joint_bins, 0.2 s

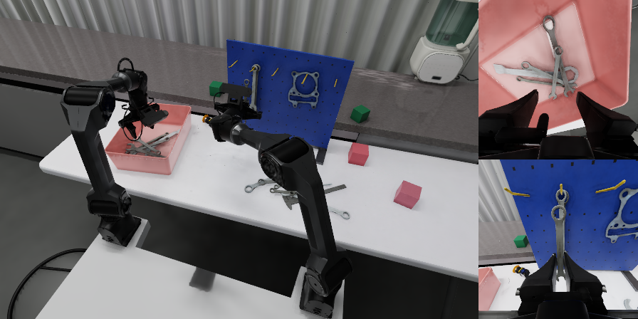R joints 55 123 -95 90 -54 -68, 458 54 228, 97 -1 -24, -2 -100 -1, 11. L joints 12 104 -75 8 66 117, 331 410 115, 0 14 -99, -93 36 5, 70. Camera -303 -180 765, 66 22 -72, 32 -95 0

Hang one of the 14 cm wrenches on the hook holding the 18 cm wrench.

128 127 130 127 129 129 0 128 128 128 128 128 128 178
